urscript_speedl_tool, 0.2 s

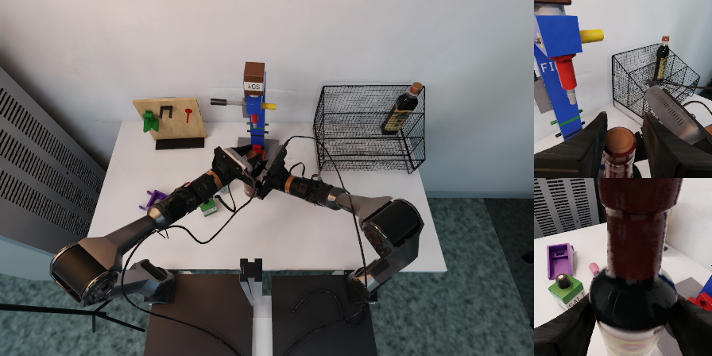R -30 792 424, -80 38 46, 50 -2 87, 62. L -25 673 423, 68 19 70, 72 1 -70, 31. Camera 965, 2 89 46, 100 -2 0

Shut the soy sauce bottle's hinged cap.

speedl(in_tool([0.009, -0.002, -0.003, 0.00, 0.00, 0.00]), a=5) # right
rq_move(133) # right
speedl(in_tool([0.123, -0.047, 0.020, 0.32, -0.20, -0.11]), a=5) # left
rq_move(71) # left
